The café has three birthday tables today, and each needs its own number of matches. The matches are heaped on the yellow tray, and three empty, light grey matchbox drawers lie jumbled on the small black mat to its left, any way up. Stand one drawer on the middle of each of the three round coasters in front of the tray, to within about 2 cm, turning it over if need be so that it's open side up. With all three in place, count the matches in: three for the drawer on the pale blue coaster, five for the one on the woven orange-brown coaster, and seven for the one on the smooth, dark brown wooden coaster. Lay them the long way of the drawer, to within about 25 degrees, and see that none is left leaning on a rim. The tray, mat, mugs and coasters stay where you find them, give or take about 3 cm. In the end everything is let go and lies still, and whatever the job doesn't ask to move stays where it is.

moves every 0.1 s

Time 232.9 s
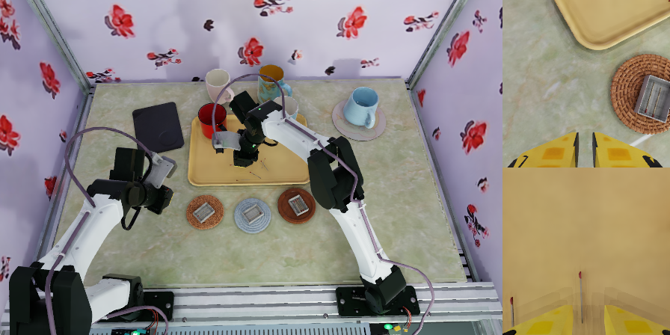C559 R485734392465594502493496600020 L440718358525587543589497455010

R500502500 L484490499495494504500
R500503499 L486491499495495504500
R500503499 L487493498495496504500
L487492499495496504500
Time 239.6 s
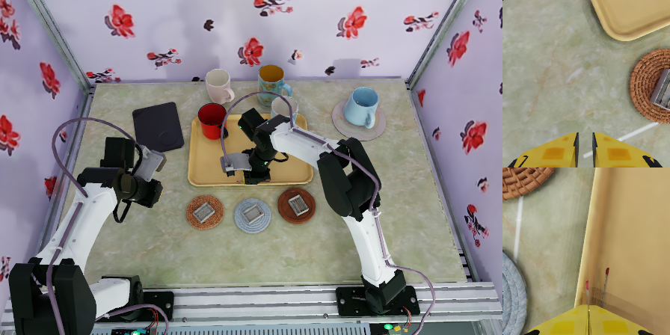C559 R492736375467594488478504597000 L433714358517591538593498463009

R495471470507476514500
R497477471506478512500
R497477472506478512500
R496475474507479513500
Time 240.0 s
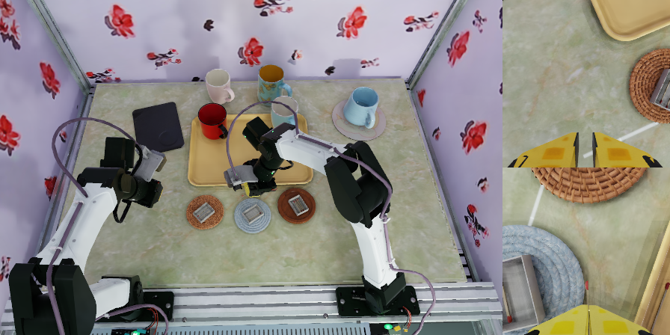C559 R495734364463591480461504592000 L433714358517591538593498463009

R497475475507480513500
R495475482507484512500
R494481488506487510500
R494486491505489508500
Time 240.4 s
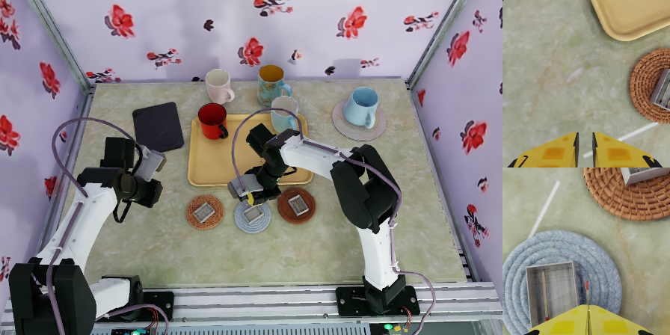C559 R496733356461589475448502586000 L433714358517591538593498463009

R495489492504490507500
R496489493504492507500
R496490494504493506500
R496490495504493506500
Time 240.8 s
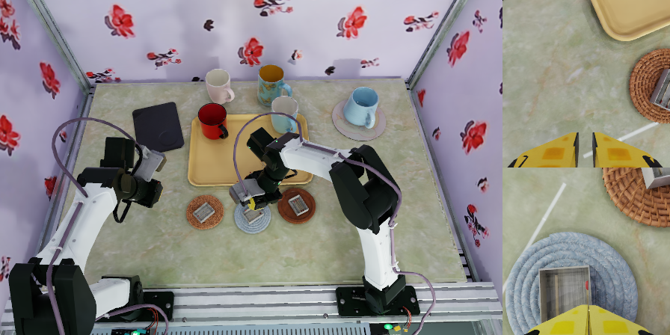C559 R497734354461588471444502583000 L433714358517591538593498463009

R496491494503493505500
R497492492503493505500
R497493493502494504500
R498493494503494504500
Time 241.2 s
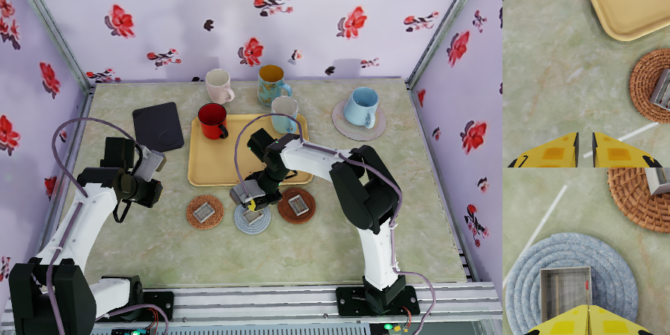C559 R497734353460587471442501581000 L433714358517591538593498463009

R498493495502495503500
R498493495502495503500
R498493495502496502500
R498493495502496502500
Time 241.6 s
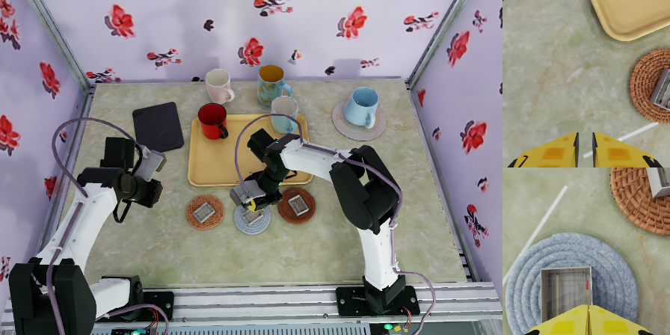C559 R497734352460587470440500580000 L433714358517591538593498463009

R498493496502497502500
R499493498502498502500
R498491502502499502500
R498491504502500502500
